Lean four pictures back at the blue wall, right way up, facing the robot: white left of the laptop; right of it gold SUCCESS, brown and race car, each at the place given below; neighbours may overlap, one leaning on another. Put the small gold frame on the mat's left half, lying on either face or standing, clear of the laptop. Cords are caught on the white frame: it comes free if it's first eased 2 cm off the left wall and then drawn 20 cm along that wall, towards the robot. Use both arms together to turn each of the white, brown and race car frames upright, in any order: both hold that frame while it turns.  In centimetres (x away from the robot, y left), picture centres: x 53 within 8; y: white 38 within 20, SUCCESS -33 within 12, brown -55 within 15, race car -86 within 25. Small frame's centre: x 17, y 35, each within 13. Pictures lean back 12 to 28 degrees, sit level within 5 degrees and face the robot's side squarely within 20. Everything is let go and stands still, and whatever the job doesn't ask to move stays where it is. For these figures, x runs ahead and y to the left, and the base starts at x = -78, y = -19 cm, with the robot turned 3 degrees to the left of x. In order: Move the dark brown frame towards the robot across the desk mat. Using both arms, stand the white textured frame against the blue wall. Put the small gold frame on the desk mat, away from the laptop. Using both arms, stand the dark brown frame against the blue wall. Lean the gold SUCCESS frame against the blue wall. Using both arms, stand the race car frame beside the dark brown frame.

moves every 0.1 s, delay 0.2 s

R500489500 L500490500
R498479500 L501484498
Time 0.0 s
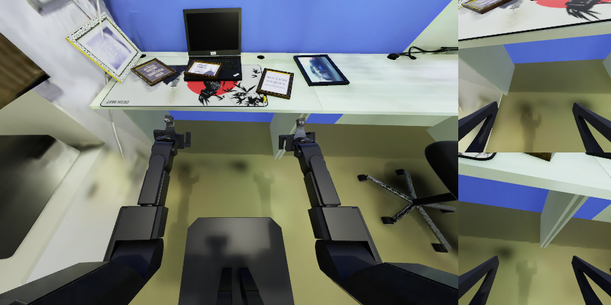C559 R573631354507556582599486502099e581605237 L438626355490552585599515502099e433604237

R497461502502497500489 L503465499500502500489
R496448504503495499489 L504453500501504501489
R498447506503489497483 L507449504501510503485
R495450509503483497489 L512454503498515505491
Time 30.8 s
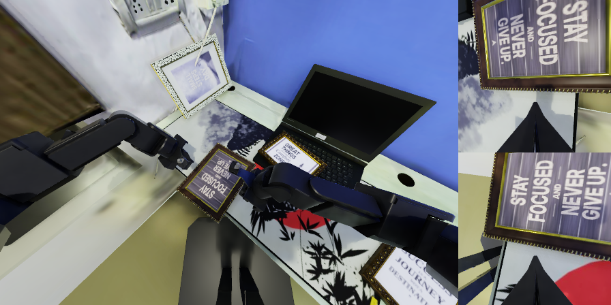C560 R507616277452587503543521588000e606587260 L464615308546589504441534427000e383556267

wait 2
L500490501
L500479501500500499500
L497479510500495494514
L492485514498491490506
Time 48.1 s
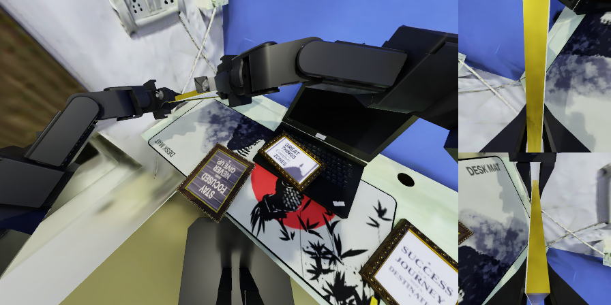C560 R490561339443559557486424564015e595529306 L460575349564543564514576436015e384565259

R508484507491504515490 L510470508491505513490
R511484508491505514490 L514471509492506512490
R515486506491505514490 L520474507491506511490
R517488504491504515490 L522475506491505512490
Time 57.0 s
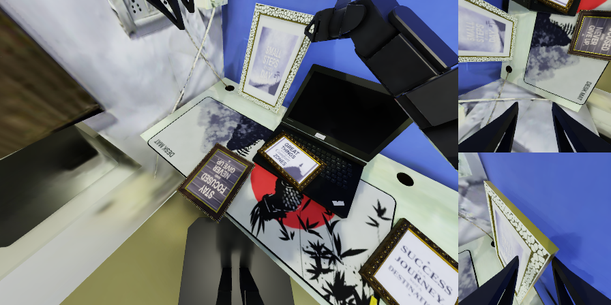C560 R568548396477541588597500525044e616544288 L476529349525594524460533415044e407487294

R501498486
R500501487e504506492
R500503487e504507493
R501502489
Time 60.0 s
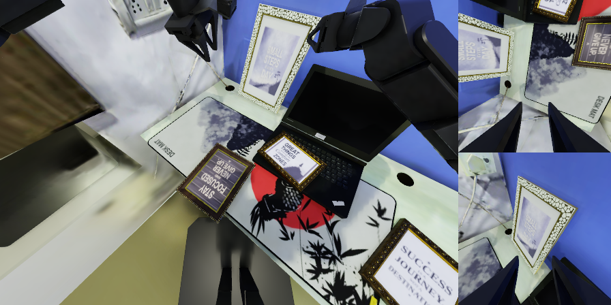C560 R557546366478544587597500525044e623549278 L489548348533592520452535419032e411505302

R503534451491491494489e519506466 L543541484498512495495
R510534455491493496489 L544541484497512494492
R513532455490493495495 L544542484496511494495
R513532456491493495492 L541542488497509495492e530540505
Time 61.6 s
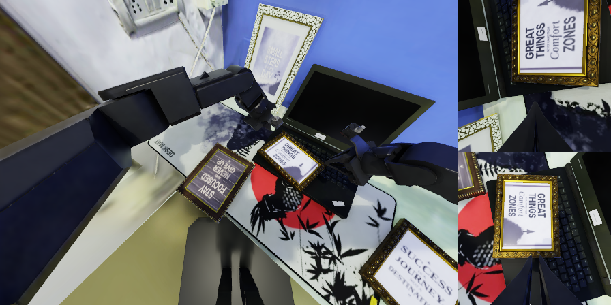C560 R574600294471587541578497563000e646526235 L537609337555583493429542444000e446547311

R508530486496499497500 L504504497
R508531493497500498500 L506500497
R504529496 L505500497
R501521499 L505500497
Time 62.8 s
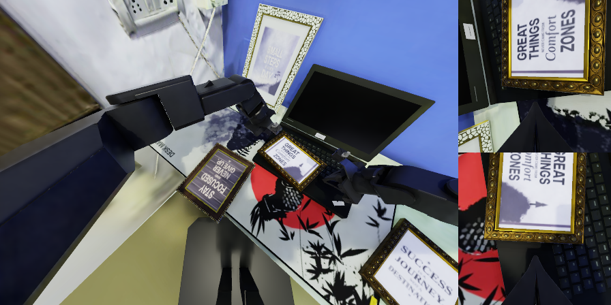C560 R576613288472589535575498566000e645530235 L538612336554584492428542444000e448549311

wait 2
R498502501500501500500 L501502500500501500500
R497505501 L501505500
R496507501499501501500 L501506500500501500500
R498506501 L501505500
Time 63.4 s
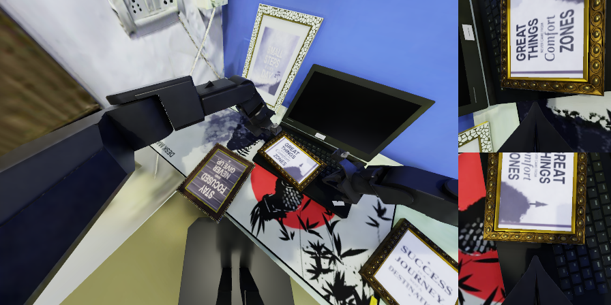C560 R575614288472589535576498565000e645531235 L538613335554583492428542445000e448549311

R500506502 L501506500
R499506502 L501507500
R500506502 L501507499
R500506503 L501507499
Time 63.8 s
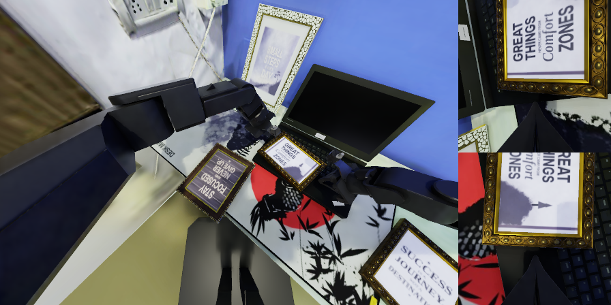C560 R575616288471589534576500565000e645534236 L538615335555583492427542446000e449550311

R500506503 L502507499
R499506503 L502507499
R499505502 L501506499
R500504502 L500506500
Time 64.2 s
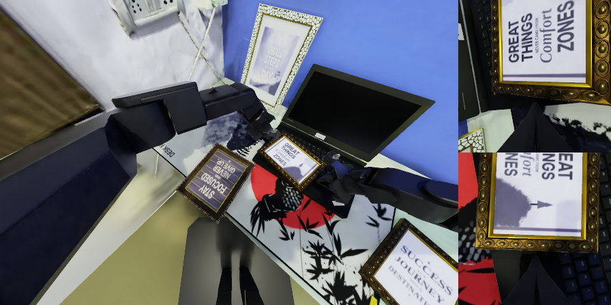C560 R574619289472589534576500564000e644537236 L539618335555583492427542446000e450551310

R500500500 L500500500
L500500500
hold
hold
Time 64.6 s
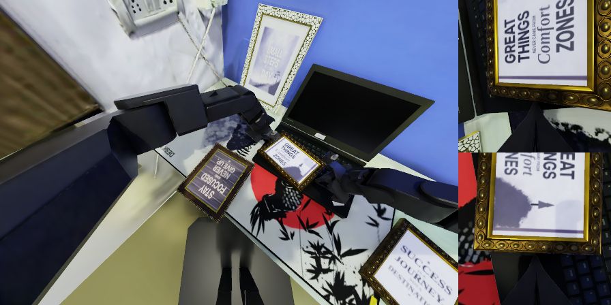C560 R574619289472589535576499565000e644538236 L539619334554584492427542446000e450552310

hold
R498499502 L503498498
R496498505 L505497497
R495497507 L508497491
R493497509 L511497486
R491495512 L515496481499502498500
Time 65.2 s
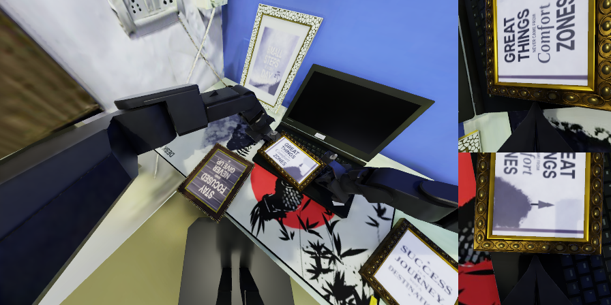C560 R574619289473590534576499565000e644538236 L539619335554584493427541445000e450552310

R489493514 L519495475498503497500
R490491514503500501500 L520493474498503497500
R488489516504500502500 L524491470497504497500
R488482515504500503500 L524484471497506496500
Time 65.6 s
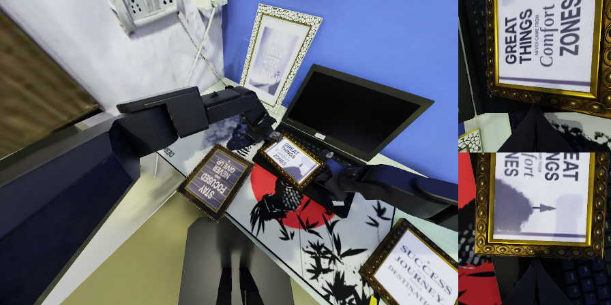C560 R573619290474592531576499565000e643540237 L540619334552585496429541443000e450554309

R489476514505499504500 L524477472497507494500
R491469515506499504500 L525469473497507494500
R492460515507499504500 L524463474498507494500
R491463518509499504500 L524470477499507493500
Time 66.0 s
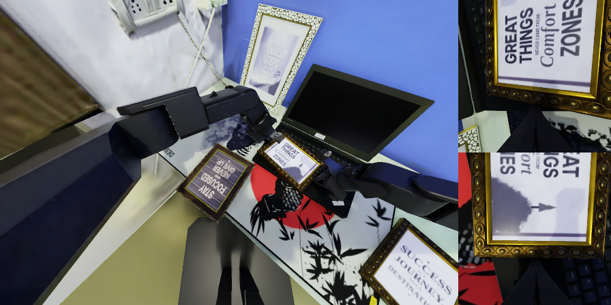C560 R573619289476593527577501564000e643540238 L539617332550587496429538441000e450554309

R490471519509499503500 L523480477498508493500
R489477518508498504500 L520488476497507495500
R488477518508498504500 L519490477498507496500
R490477519509499504500 L520489477498507495500
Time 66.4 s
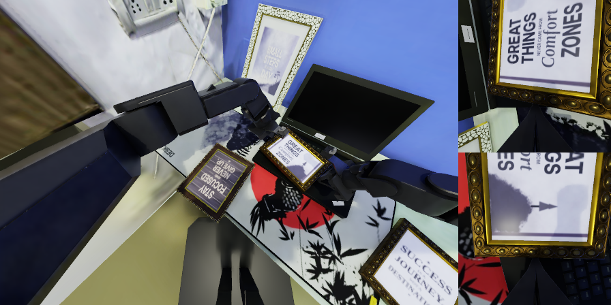C560 R574615289476593527577501564000e644537237 L540612333552586497430540441000e449553309

R489477519509499504500 L520489477498507495500
R489478518508499504500 L520490476498507495500
R489478518508499504500 L520490476498507496500
R489478518509499504500 L520490476498507496500
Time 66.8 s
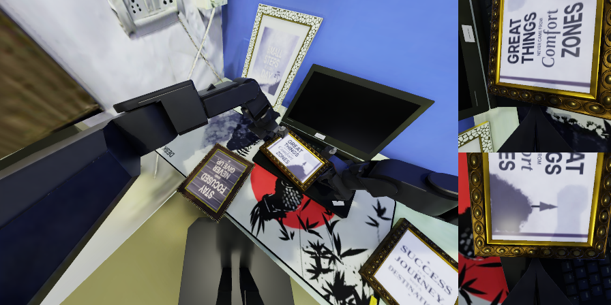C560 R574615289476593527577501564000e644538238 L540612333552586497430540441000e448553309

R482478524508497504500 L511490481498505495500
R475478529508495504500 L502490486498503495500
R466478539509494506500 L490491492498501496500
R466481543509494505500 L487491494498500495500
R475482538509496504500 L498491489498502495500
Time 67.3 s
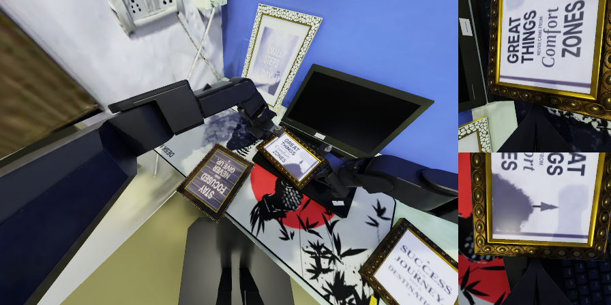C560 R569614291475593525574502567000e642541239 L535612335551586498431540440000e445553309

R474482536508496504500 L498491488498502495500
R472484536507494503500 L495491489497501495500
R471483535508496505500 L496492489497502495500
R471483535507496504500 L497493490498502495500
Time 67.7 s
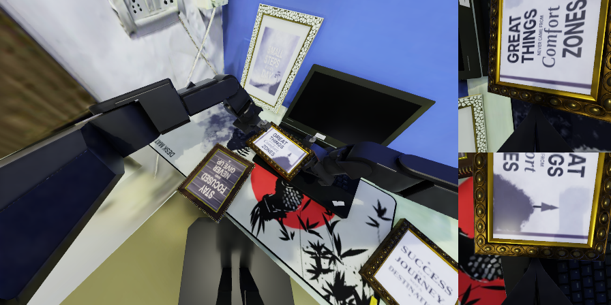C560 R560614301472593524569501573000e638551247 L523611341551586503436540434000e436552308

R469484536506494503500 L496493492499501495500
R470483535507495505500 L499492491499502495500
R470482534507495505500 L499493490498502495500
R468483535506494504500 L498493492498502495500
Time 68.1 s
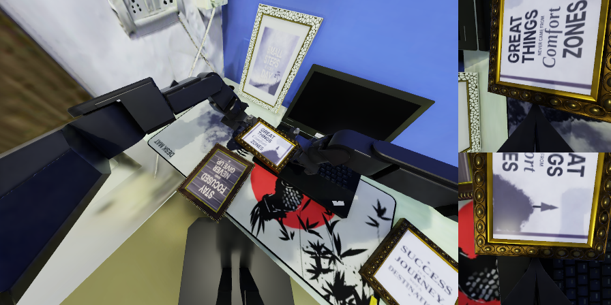C560 R553614307470593523565502576000e633558254 L513611346551586507441540430000e428551306

R469482533507495505500 L500493492498502495500
R468482534507495505500 L500493493499502495500
R466483536506494504500 L499493496499501494500
R466482533506495505500e477511527 L501493495498501495500
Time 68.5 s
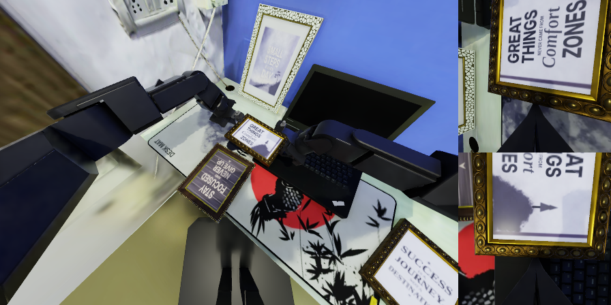C560 R545614315468592521559502580000e626563262 L503612350551586510446540426000e421550304

R465481533506495505500e476509526 L501494496498501495500
R464481536506494505500 L501494499499501494500
R465478536507495506500 L502494498499501495500
R464479533506495506500 L502494498498501496500
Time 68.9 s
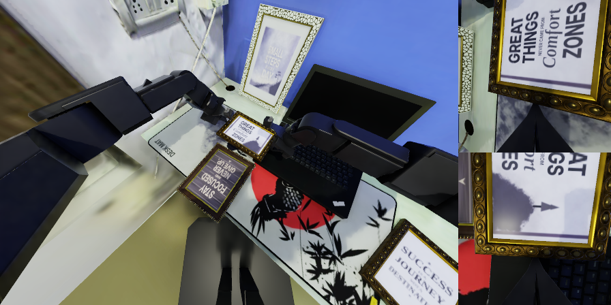C560 R538616322468593518553502585000e619566270 L493612354550585514451541423000e416549302

R461483533505493505500 L502495500499501495500
R462482530505494506500 L505494499499501495500
R461482530505495506500 L505495500499501495500
R459483531505493505500 L505496502499501494500
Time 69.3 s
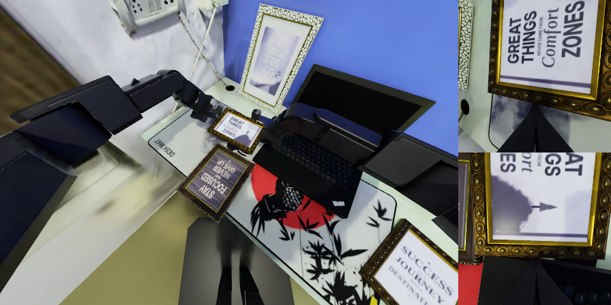C560 R528616332466592517547502588000e610567280 L480613360548586518458541419000e411548299

R460482528505494506500 L506496501499502495500
R459481527505494506500 L507496501499502495500
R459483527505493506500 L508498502500502495500e503503501
R459486526505494506500 L509502501500501495500e505505501
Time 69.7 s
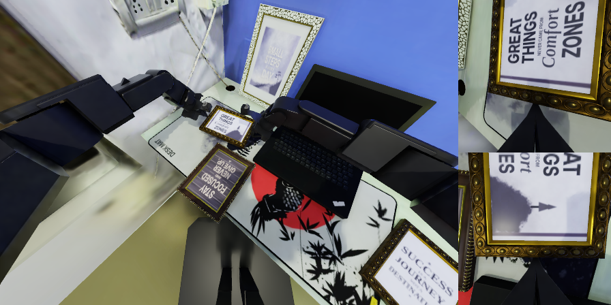C560 R520618339465592514542502591000e601567288 L471615364548585521464541416000e408546298

R463487522504495506500 L515504499499502494500
R471491514504496505500 L524510492498504494500
R475493510504498505500 L530513490498506495500
R478491506504497505500 L534512488498507495500
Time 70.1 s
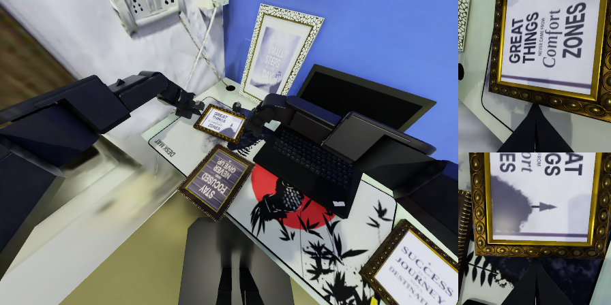C560 R516619345463592514539501592000e596565291 L466615368547585524467542416000e408545298

R479490504503497506500 L536510488498506496500
R484491502503497506500 L526506491498506495500
R490495501503498505500 L517505494499507495500
R495497500502498505500 L511503497499506496500
